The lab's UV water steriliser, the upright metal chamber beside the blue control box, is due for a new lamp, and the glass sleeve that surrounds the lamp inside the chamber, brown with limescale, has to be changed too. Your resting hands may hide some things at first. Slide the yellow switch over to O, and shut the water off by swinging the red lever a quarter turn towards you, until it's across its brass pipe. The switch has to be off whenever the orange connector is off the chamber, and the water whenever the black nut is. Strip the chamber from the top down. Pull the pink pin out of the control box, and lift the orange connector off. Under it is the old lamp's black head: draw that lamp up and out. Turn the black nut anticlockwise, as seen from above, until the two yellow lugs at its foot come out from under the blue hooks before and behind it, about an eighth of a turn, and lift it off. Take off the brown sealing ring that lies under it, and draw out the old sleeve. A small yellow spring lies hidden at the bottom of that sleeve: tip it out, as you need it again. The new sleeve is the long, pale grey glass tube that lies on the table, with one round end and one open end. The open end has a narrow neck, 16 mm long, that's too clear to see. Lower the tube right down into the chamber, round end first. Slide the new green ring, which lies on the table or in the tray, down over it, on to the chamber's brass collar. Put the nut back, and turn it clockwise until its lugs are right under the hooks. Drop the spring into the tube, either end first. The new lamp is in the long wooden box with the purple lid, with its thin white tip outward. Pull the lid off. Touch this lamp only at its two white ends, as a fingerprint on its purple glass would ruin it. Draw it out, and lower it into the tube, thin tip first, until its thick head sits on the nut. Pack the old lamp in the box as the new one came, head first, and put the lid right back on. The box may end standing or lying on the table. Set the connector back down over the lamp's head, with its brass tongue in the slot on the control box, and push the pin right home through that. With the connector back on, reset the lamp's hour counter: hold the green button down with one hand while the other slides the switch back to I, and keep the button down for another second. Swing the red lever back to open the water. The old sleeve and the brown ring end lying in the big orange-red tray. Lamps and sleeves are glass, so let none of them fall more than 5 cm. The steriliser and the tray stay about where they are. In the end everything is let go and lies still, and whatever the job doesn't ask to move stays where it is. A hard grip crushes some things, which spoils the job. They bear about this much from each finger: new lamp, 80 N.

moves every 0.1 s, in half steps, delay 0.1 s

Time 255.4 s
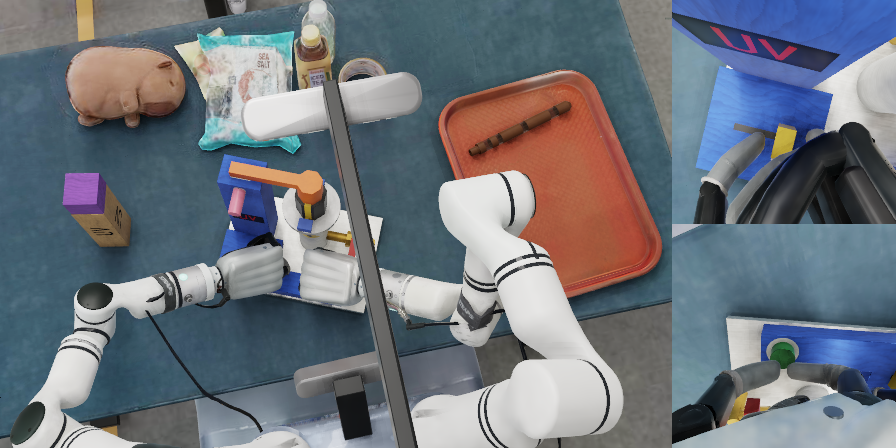C571 R497841339501599514401499513005e548742340 L466841351499593537600500503032e409772273

R502514498
R502514498
R500512498
R500510498
R500506498
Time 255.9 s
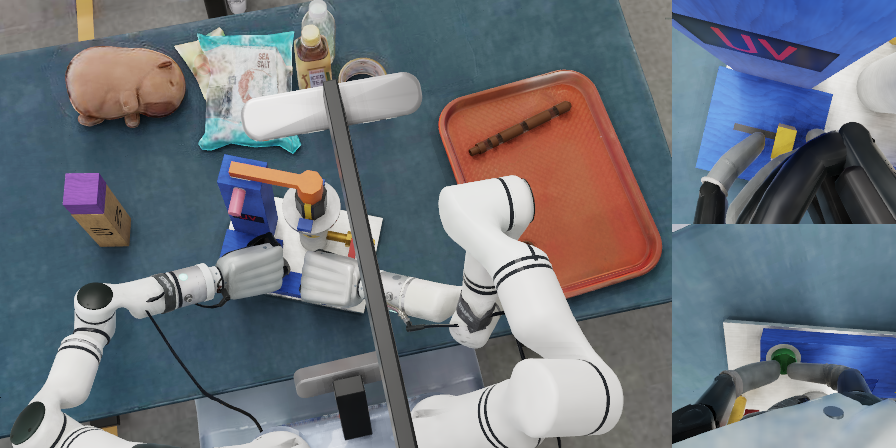C571 R497843339501599514401499513005e548744340 L466841351499593537600500503032e409772273

R502502498
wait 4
R502504498
R500504498
hold
hold
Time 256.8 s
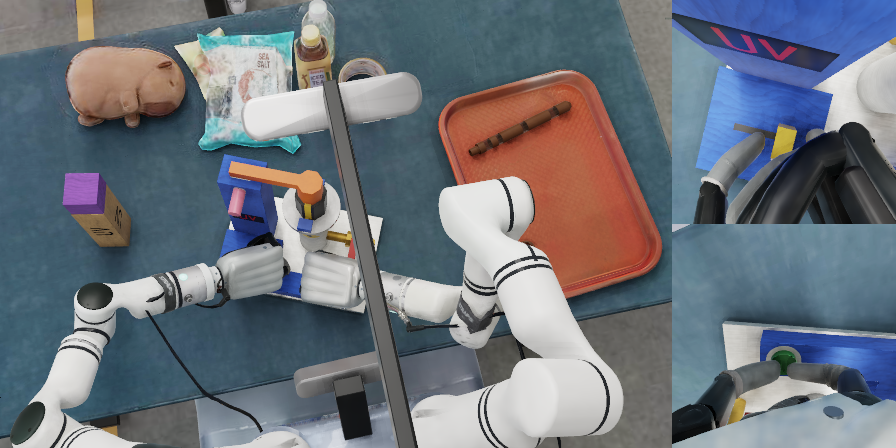C571 R497844339501599514401499513005e548745340 L466841351499593537600500503032e409772273

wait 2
R500504500
R500504500
R500504500
R500504500
R500504500
R500504500
R500504500
R500504500
R500504500
R500504500
R500504500 L489500502
R500504500 L479500504
R500504500 L472500507
R500504500 L470498506
R500504500 L470498506
R500504500 L473500505
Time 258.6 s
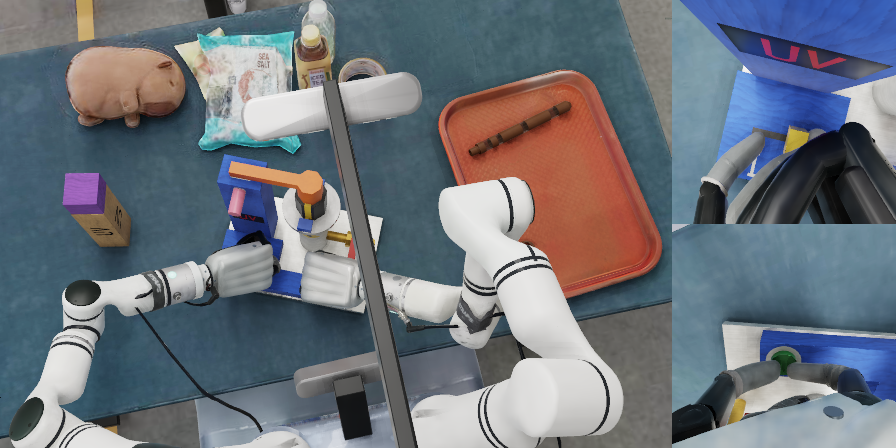C571 R497844339501599514401499513005e548745340 L461841352499593537600500503032e409771274

R500504500 L479500504
R500504500 L483500505
R500504500 L483500505
R500504500 L481500504
R500504500 L481500504
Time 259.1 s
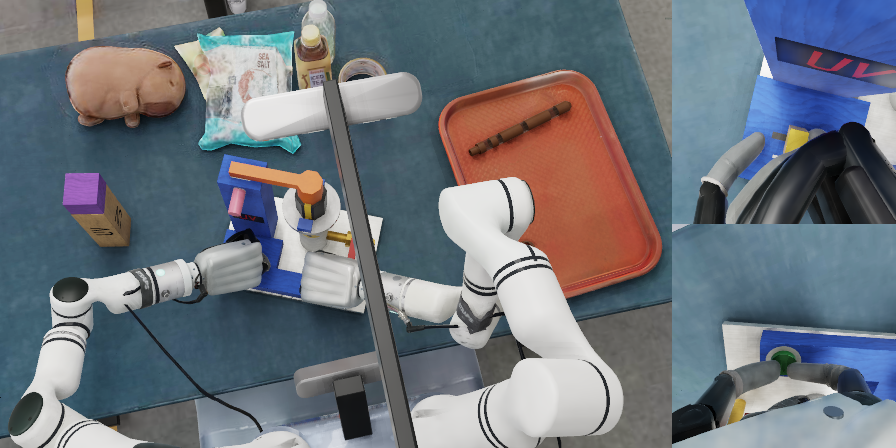C571 R497844339501599514401499513005e548745340 L457841353499593537600500503032e409771276

R500504500 L485500503
R500504500 L489500502
R500504500 L491500502
R500504500 L493500503
R500504500 L496500501
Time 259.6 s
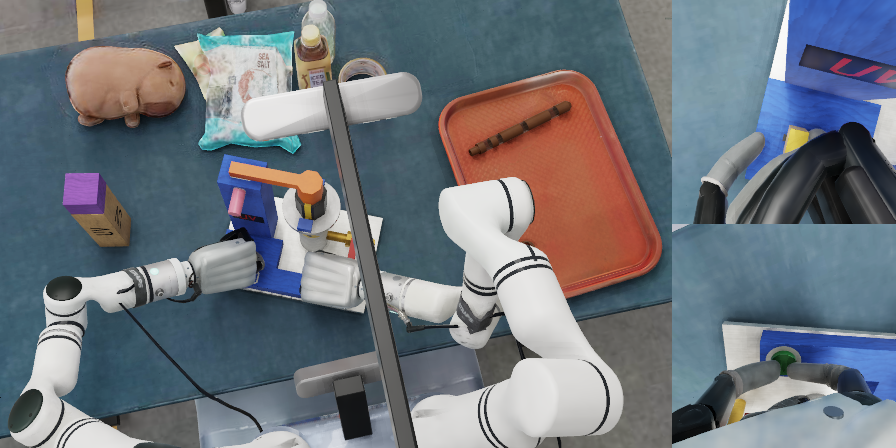C571 R497844339501599514401499513005e548745340 L455841353499593537600500503032e408770276

R500504500 L496500501
R500504498 L496500501
R500504498 L496500501
R500504500
R500504500
R500504498
R500504498 L504488499
R500504500 L511476496
R500504500 L505460495
R500504498 L498450491
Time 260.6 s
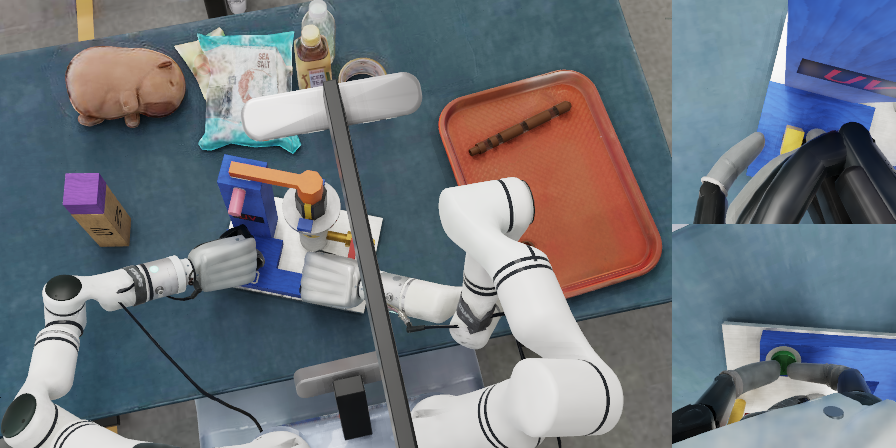C571 R497844339500599514401499513005e549745340 L456837353499593537600500504032e406769274

R500504498 L469462482
R500504500 L452480472
R500504500 L449492470
R502504498 L466492477
R502504498 L473492480
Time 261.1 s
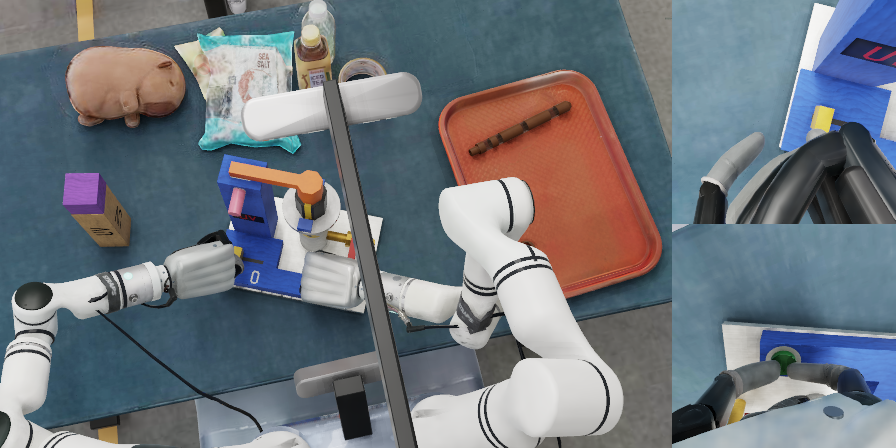C571 R497844339500599514401499513005e549745340 L447831349498593537600500504032e401764269

R500504500 L477494483
R500504500 L480496486
R500504498 L486496489
R502504498 L488494489
R502504500 L488496489
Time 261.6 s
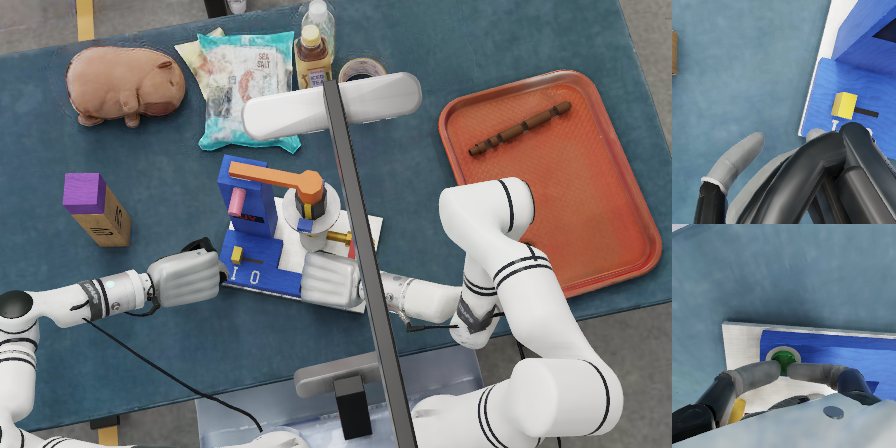C571 R497844339500599514401499513005e549745340 L442829345498593537600500504032e399762267

R500504500 L489496492
R500504498 L489496492
R502504498 L491498492
R502504500 L495500495
R500504500
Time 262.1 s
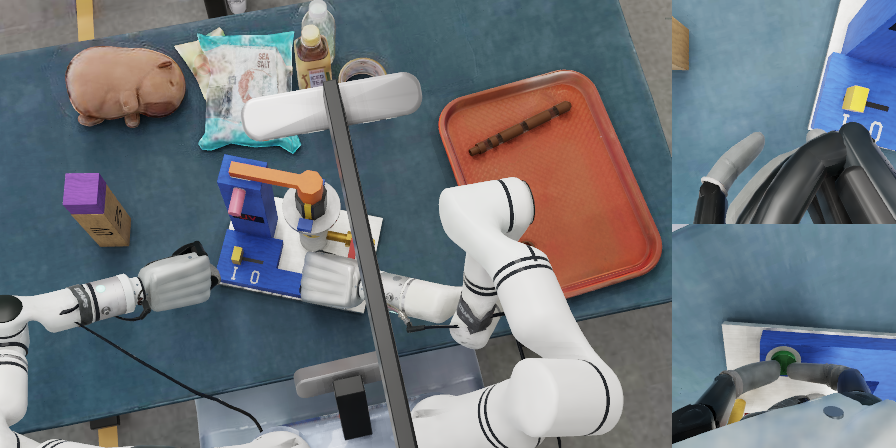C571 R497844339500599514401499513005e548745340 L439829344498593537600500504032e399762266

R500504498
R502504498 L502498498
R502504500 L502498498
R500504498
R500504498
R502504498
R502482498500500498506
R500460498500500498506
R509450504515504505540
R518452510528510514540
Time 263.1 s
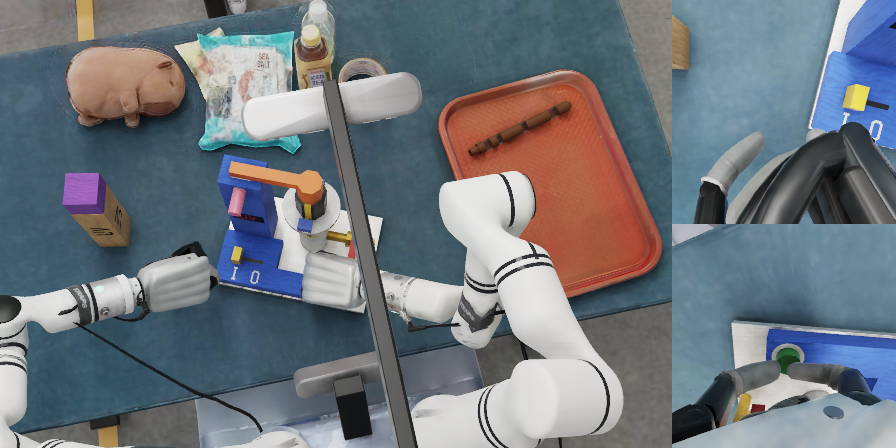C571 R498840339501599516401499513014e549741341 L439828343499593537600500503032e399762266

R544450525515506507540
R560438545505498497528
R548458556504496493518
R524490535499496494508
R511502525501496494505
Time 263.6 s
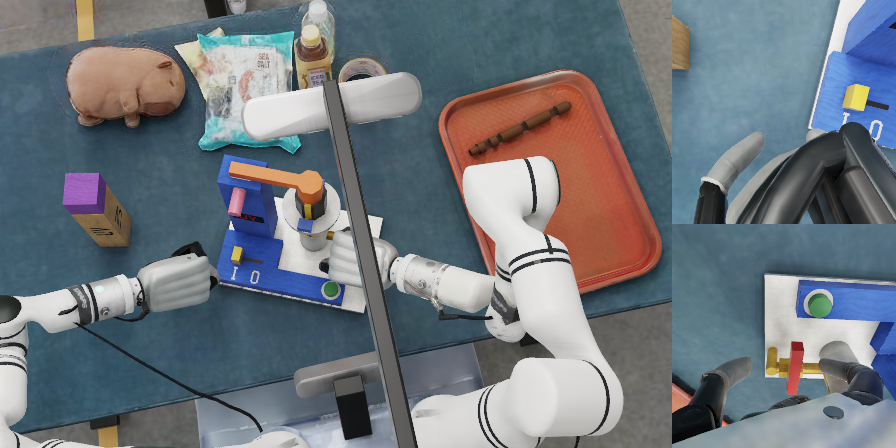C571 R508830346501597524401498514062e555735343 L439828343499593537600500503032e399762266

R506498522
R500504510
R497508505
R498512502
R498512502
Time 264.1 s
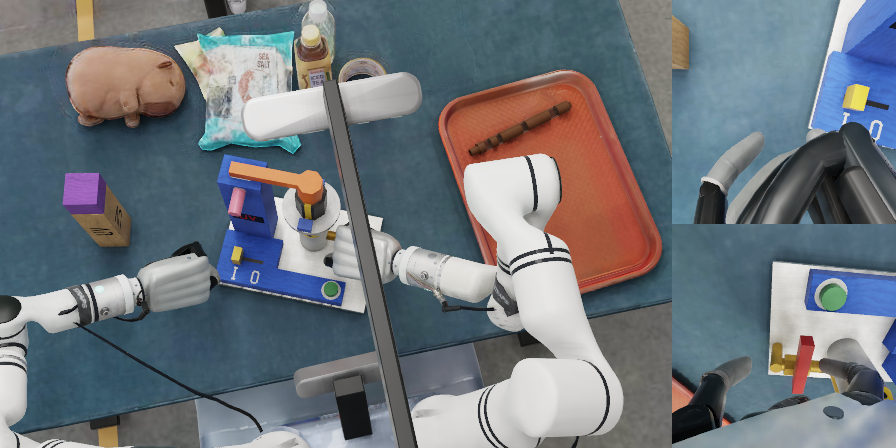C571 R510832349503597524401500513062e555734343 L439828343499593537600500503032e399762266

R498512502
R497508504
R497502504
R495498503
R496496501
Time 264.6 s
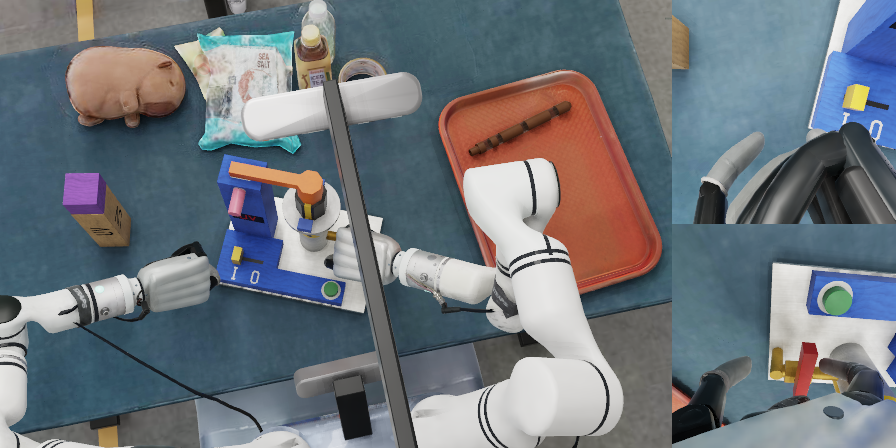C571 R510835349504597524401500513062e555737343 L439828343499593537600500503032e399762266

R496496501
R496496501
R496496501
R498496502
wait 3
R509498494
R519498487
R529502487
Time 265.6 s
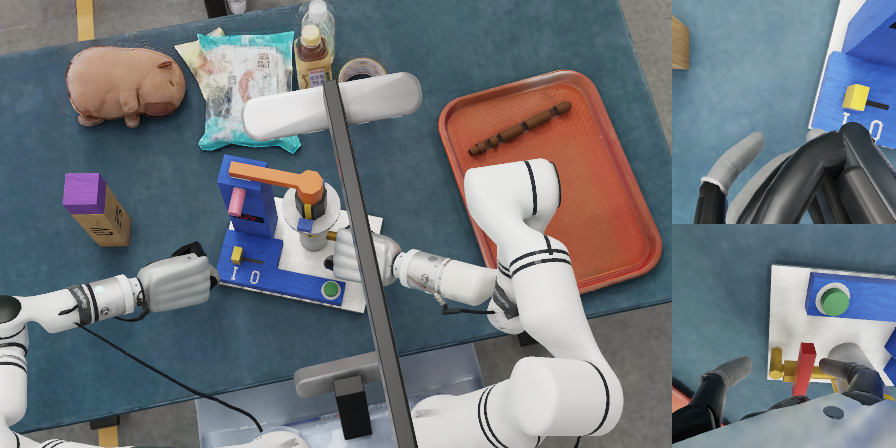C571 R510834348503597525401499512062e556737343 L439828343499593537600500503032e399762266

R533502490
R534502494
R535502499
R536500503
R535500507
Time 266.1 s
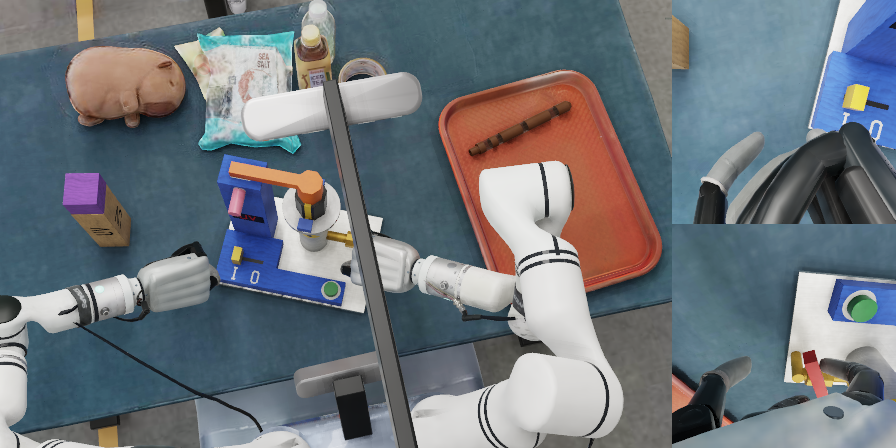C571 R518834346502597524401499512063e561738343 L439828343499593537600500503032e399762266

R532502512
R529502516
R522502514
R518500514
R516500513
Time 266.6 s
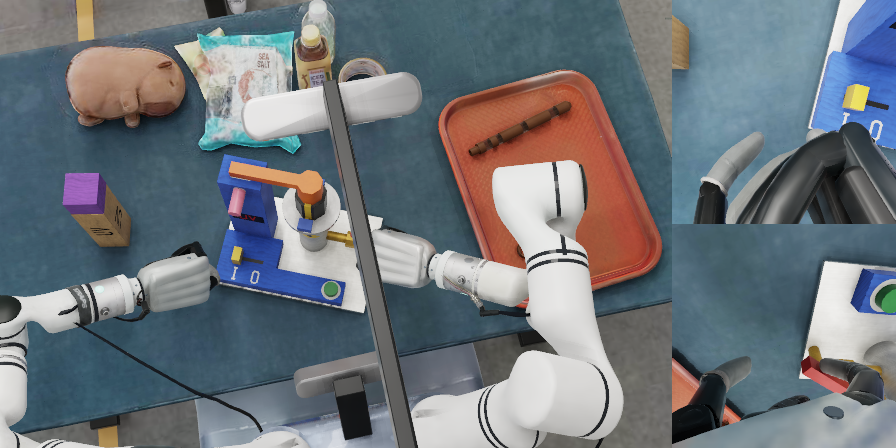C571 R523834348502597524401499512063e564738343 L439828343499593537600500503032e399762266

R517500516
R515502515
R512502511
R510500510
R510500510
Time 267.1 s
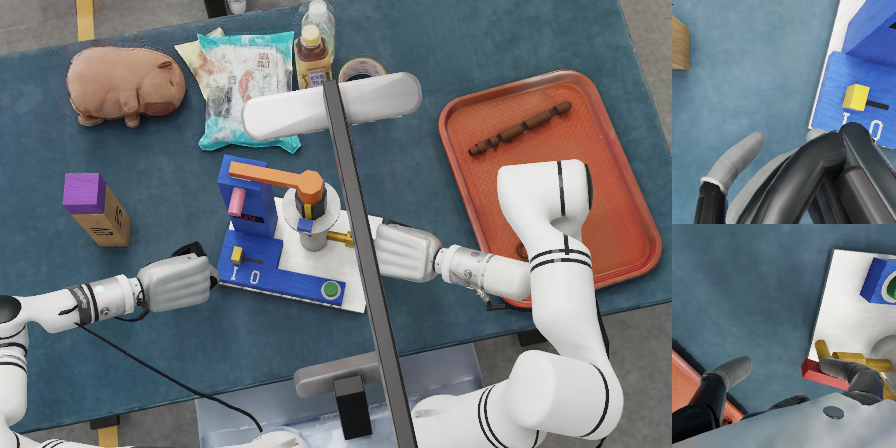C571 R525834350502597524401499512063e565737343 L439828343499593537600500503032e399762266

R508500510
R507502505
R505502503
R505502503
R504502503
R504500503
R504500503
R504500503
hold
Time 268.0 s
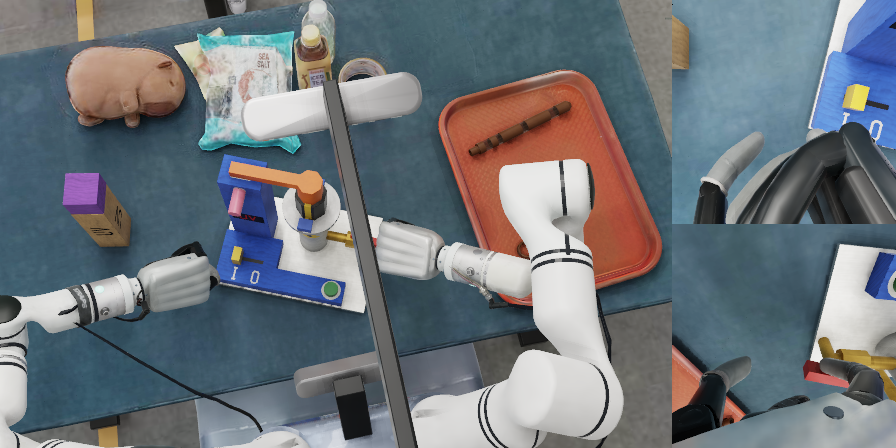C571 R527834351503597525401500512063e566736343 L439828343499593537600500503032e399762266

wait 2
R498488498498500500500
R495476493
R497460495
R504452499
R529460508
R545474509
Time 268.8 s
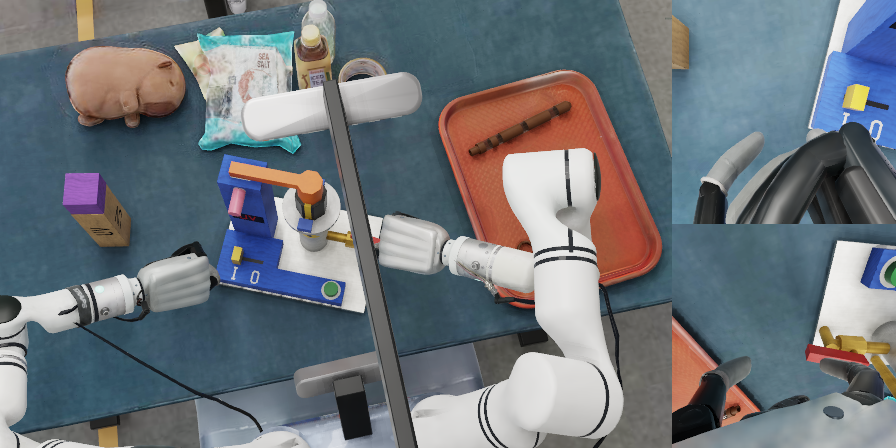C571 R529825352503597524401500513063e567729343 L439828343499593537600500503032e399762266

R549484512
R533486507
R526490505
R522494504
R520496504
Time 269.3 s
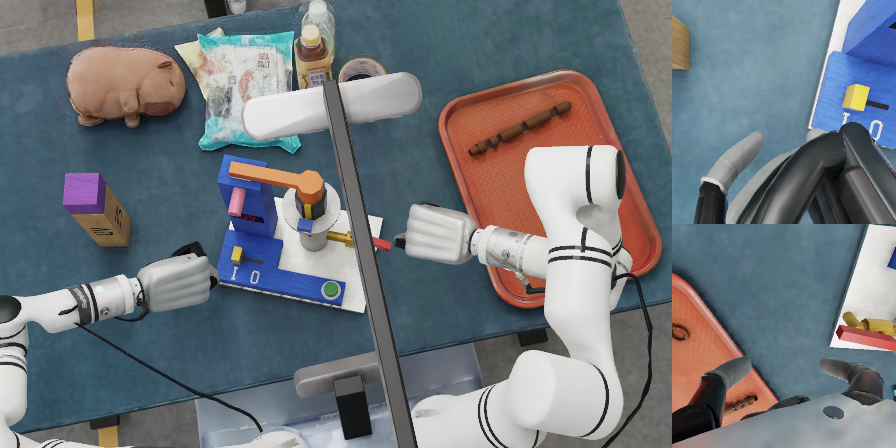C571 R538823354503597524401500513063e571726343 L439828343499593537600500503032e399762266

R516496501
R512496500
R510496500
R510496500
R512498500
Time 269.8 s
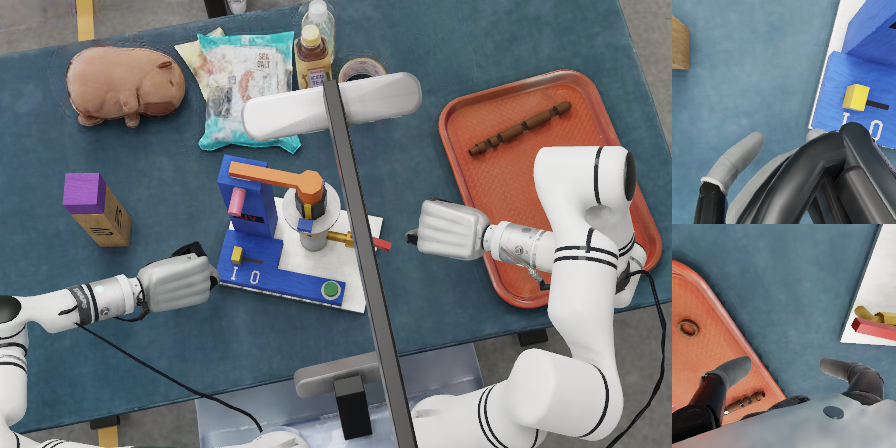C571 R543822355503597524401500513063e574725342 L439828343499593537600500503033e399762266

R506498501
hold
R496498497
R497500495
R497500495
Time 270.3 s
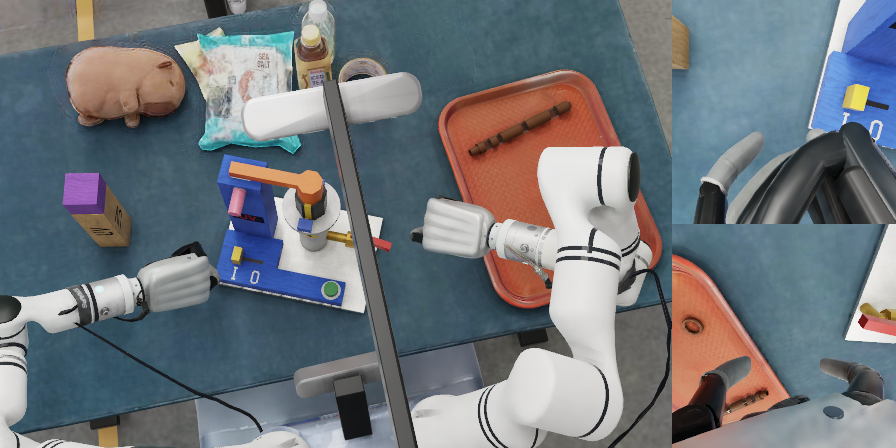C571 R544822356503597524401500513063e575725342 L439828343499593537600500503033e399762266

hold
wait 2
R473508495
R447516490
R431516480
R431514476
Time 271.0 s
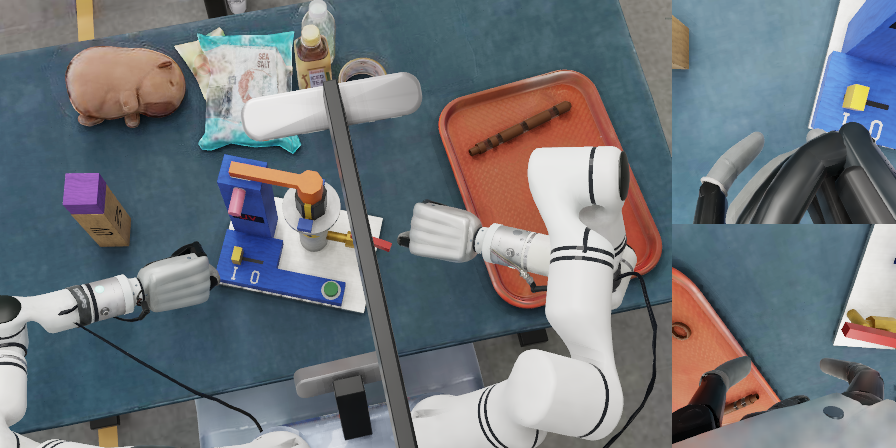C571 R538823354503597524401500512063e572727343 L439828343499593537600500503033e399762266

R440512476
R455524481
R469532484
R478532487
R491528496
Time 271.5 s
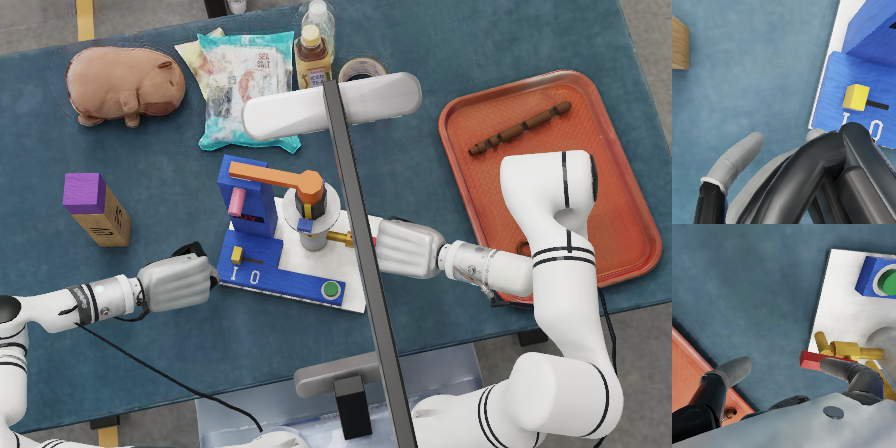C571 R526829349503597524401500512063e565732343 L439828343499593537600500503033e399762266

R501526504
R505522505
R507512507
R508506510
R510504510
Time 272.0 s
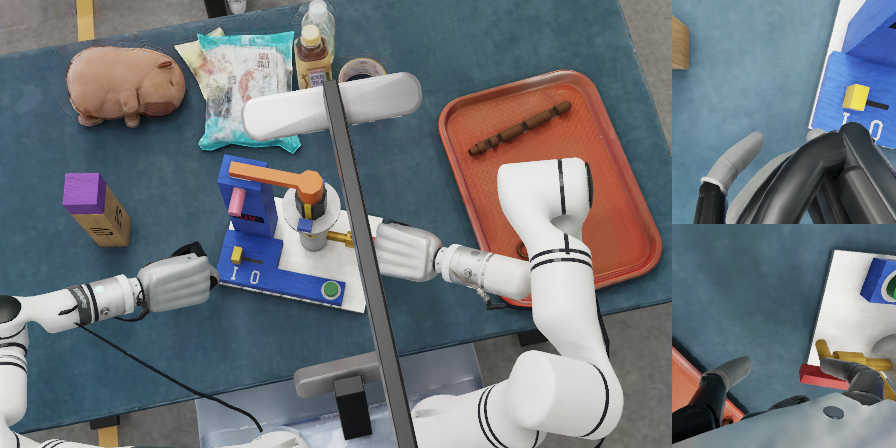C571 R526833350503597524401500512064e565736343 L439828343499593537600500503033e399762266

R510504510
R508502510
R508500510
R507500507
R505500507
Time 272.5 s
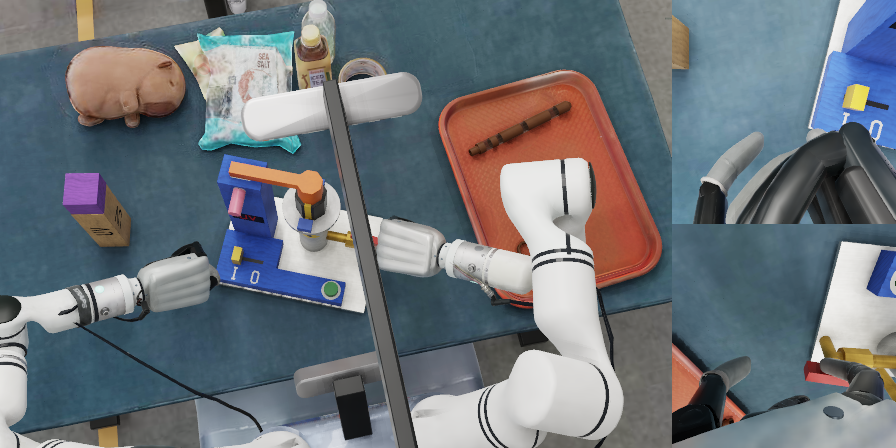C571 R527834352502597524401500512064e566736343 L439828343499593537600500503033e399762266

R503500505
R504500503
R504500503
R504500503
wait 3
R498490498
R495478493
R499460496
R504450499
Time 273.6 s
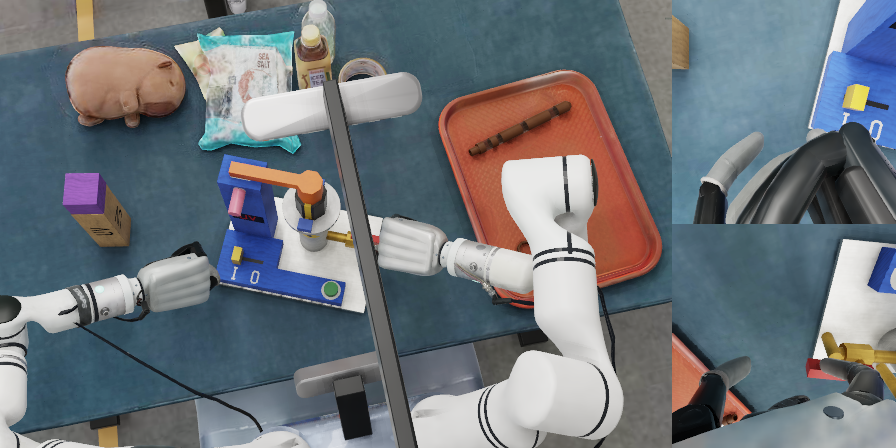C571 R528831352504597524401500513064e566734343 L439828343499593537600500503033e399762266

R529458508
R543474511
R548484514
R535488509
R527490507
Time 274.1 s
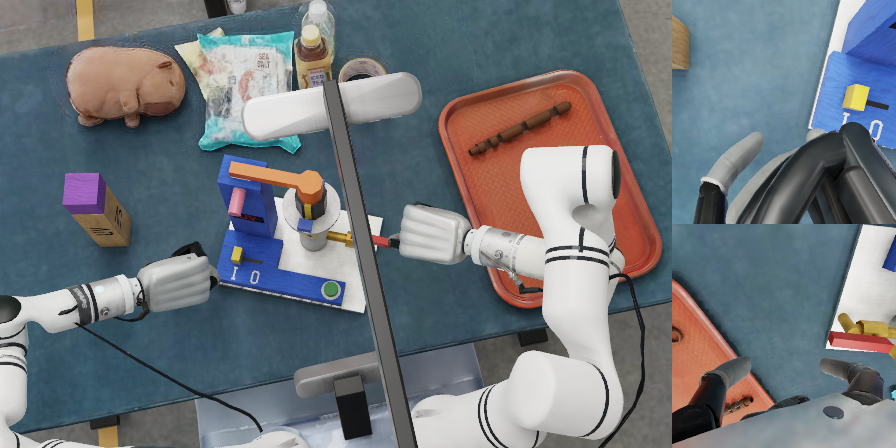C571 R536824354503597524401500513064e570726343 L439828343499593537600500503033e399762266

R524494505
R520494504
R514496503
R512496502
R512496502
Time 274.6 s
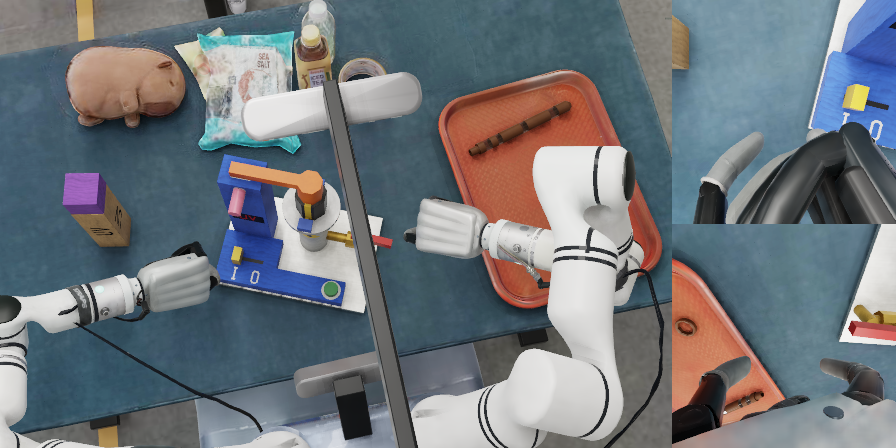C571 R542822356503597524401500513064e574725342 L439828343499593537600500503033e399762266

R512496502
R510496502
R506498499
hold
hold
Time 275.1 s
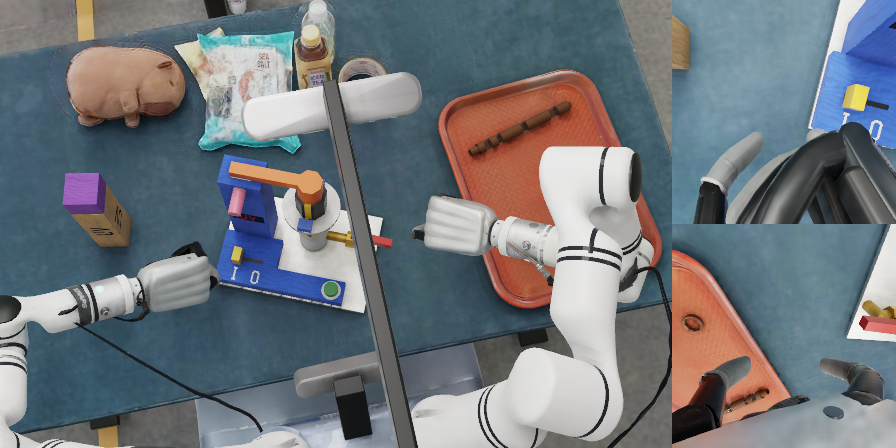C571 R545822357504597524401500513064e575725342 L439828343499593537600500503033e399762266

hold
hold
hold
hold
hold
hold
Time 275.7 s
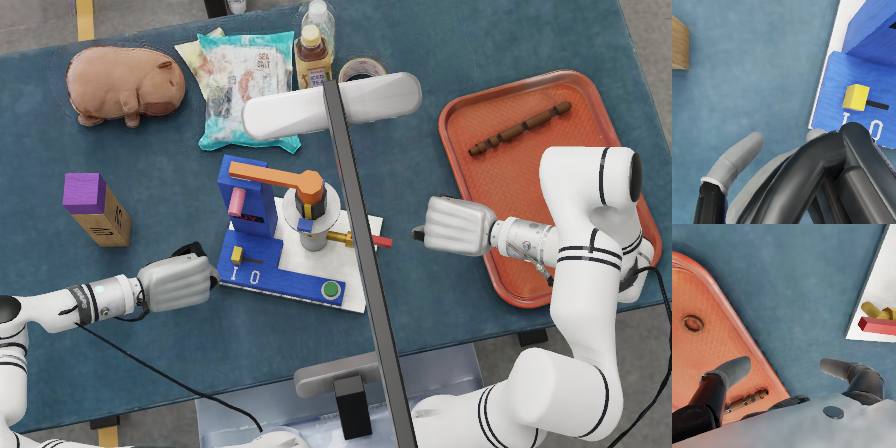C571 R545822357503597524401500513064e575725342 L439828343499593537600500503033e399762266

hold
hold
hold
hold
hold
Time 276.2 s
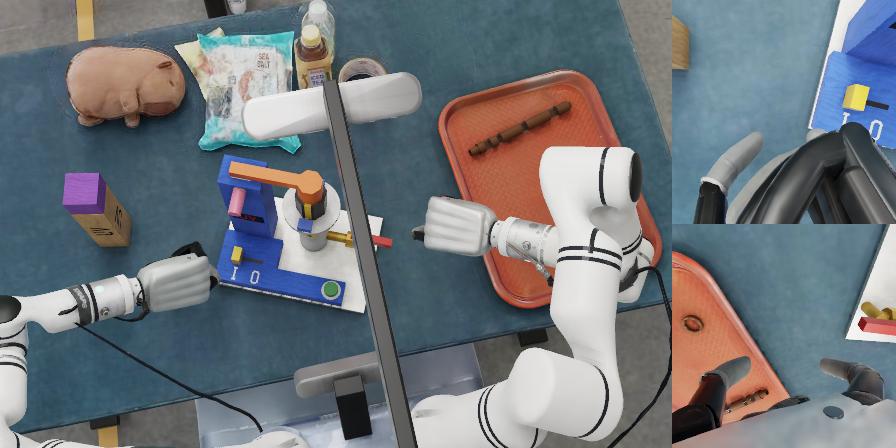C571 R545822357503597524401500513064e575725342 L439828343499593537600500503033e399762266

hold
hold
hold
hold
hold
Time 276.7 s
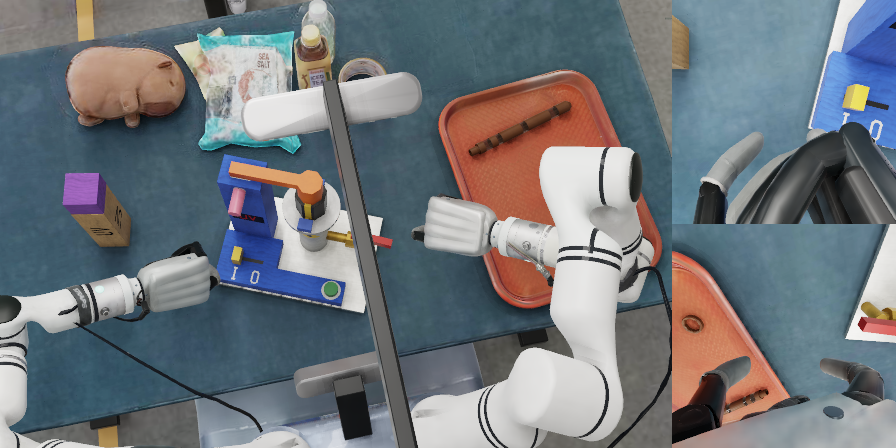C571 R545822357503597524401500513064e575725342 L439828343499593537600500503033e399762266

done
